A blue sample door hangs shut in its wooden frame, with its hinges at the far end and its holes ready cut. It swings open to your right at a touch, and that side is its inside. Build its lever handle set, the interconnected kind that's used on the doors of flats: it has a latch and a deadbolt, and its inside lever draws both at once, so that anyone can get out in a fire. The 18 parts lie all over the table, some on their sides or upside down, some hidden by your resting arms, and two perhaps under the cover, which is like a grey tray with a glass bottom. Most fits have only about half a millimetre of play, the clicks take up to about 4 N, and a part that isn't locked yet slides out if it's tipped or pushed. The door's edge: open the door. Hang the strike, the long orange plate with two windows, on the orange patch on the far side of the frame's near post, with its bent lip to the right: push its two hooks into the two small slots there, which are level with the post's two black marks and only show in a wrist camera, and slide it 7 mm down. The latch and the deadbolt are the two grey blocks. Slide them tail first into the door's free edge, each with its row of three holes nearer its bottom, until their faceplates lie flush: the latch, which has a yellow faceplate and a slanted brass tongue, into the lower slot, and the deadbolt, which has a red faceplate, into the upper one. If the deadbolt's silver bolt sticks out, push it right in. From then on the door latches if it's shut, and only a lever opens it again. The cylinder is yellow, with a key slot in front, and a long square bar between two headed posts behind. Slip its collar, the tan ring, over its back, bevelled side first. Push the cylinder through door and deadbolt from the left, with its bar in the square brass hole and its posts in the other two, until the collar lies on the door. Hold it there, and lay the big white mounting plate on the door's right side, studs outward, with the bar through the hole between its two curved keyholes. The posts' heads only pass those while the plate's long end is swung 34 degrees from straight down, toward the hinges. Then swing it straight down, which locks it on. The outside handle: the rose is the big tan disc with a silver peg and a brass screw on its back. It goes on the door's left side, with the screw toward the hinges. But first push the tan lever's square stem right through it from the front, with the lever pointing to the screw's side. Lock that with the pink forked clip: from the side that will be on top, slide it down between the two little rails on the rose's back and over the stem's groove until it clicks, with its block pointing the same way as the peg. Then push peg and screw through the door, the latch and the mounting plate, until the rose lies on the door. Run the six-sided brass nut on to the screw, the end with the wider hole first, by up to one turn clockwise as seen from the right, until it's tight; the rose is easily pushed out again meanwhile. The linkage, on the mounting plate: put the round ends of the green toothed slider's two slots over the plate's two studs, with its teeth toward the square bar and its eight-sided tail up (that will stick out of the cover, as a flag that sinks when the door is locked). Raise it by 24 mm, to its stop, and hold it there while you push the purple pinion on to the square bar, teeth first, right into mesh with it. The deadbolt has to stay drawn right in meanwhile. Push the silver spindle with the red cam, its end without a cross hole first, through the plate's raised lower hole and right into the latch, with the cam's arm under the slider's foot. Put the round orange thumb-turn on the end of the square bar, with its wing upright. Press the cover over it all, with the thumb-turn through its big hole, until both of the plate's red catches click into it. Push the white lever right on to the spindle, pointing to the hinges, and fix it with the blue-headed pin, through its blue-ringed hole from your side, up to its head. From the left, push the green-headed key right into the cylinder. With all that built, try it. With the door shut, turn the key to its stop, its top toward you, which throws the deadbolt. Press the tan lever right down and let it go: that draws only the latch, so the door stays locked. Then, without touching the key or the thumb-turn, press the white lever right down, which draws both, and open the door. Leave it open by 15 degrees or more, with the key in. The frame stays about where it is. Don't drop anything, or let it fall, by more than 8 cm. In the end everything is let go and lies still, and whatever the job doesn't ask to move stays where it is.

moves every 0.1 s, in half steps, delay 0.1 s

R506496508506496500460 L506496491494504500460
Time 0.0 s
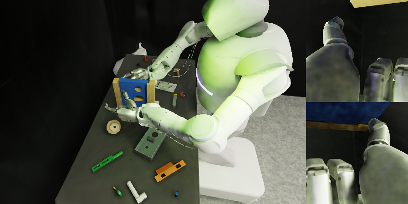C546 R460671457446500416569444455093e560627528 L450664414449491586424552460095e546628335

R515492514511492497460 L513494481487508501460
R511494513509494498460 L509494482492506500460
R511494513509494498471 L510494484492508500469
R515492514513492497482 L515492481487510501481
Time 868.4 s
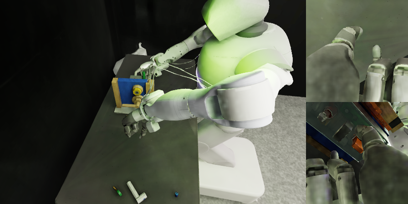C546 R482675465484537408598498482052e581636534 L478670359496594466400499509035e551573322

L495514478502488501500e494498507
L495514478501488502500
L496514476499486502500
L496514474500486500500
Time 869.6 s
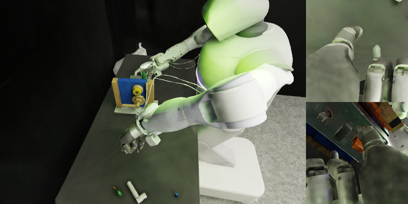C546 R482675465484537408598498482052e581636534 L476678346503594467401497484035e549575324

L497516481501488502500e488496515
L498518477499486502500e485494519
L494514476499488502500
L496516476502488501500
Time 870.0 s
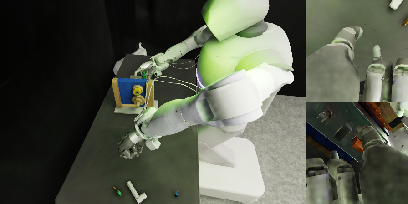C546 R482675465484537408598498482052e581636534 L475681341505595469404497474035e546576326

L497514481502488501500
L497514481499488502500e485496519
L497516479499488502500e481494524
L495516478499490502500
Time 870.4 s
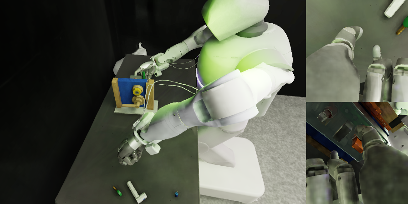C546 R482675465484537408598498482052e581636534 L475685337507595470406497466035e545577327

L497518479502488501500
L497516479502488501500
L497514479499488502500e484498523
L497514481499490502500e480494530
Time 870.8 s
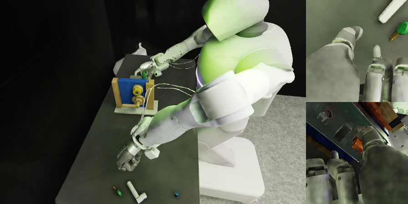C546 R482675465484537408598498482052e581636534 L474688333509595471409496458035e543579329

L496512484500492500500
L498512485502492501500
L499510487502492501500
L499510487500492500500e483496526
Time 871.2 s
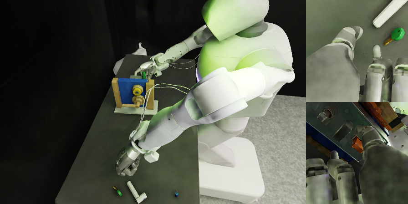C546 R482675465484537408598498482052e581636534 L473691329511596473413496451035e540579333

L499510487499494502500e481492534
L496506493499496502500
L498506491
L498506491500496500500
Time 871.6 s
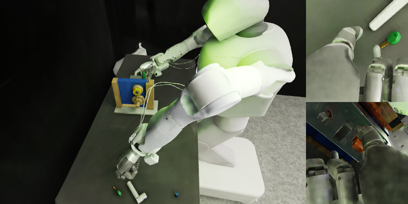C546 R482675465484537408598498482052e581636534 L473692326511596473415495447035e538579337

L500504494e487496526
L502504494500496500500e483492533
L495502497
L498504493500498500500
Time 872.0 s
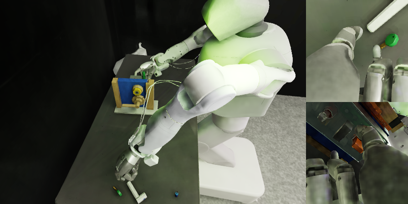C546 R482675465484537408598498482052e581636534 L473693325512596474417495445035e536579340

L500504494500496500500
L500506494e490500522
L500506494500496500500e487498527
L499504496
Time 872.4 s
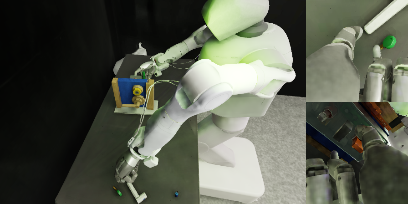C546 R482675465484537408598498482052e581636534 L472694323513596474418496443035e534579342

L500504494499498502500
L500504494499496502500
L500504494e490502520
L500504494500496500500e489502524
